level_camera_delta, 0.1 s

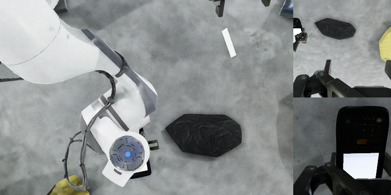R -37 902 -12, -1 100 2, 98 0 19, 74. L 186 524 260, 10 88 -46, 97 0 22, 88. Camera 924, 0 99 16, 100 0 0

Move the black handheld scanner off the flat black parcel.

R508503493498498499460
